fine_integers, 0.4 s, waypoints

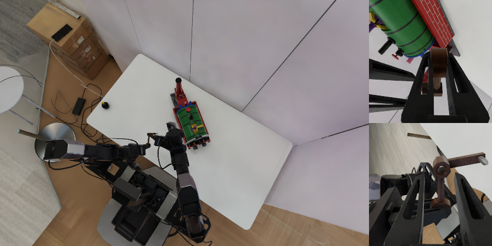R 269 90 247, -2 87 -50, 39 -45 -80, 29. L 213 99 214, 62 -32 -72, -25 78 -57, 14. Camera 165 -159 1323, 22 14 -97, 53 -85 0
26939,9005,24726,-20520,-4311,-2280,2939,21345,9882,21379,-5880,24095,-6652,1399

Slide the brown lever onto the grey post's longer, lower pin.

29310,-258,28587,-21558,-3646,-4194,3048,27989,9980,23769,-10538,23008,-8261,0
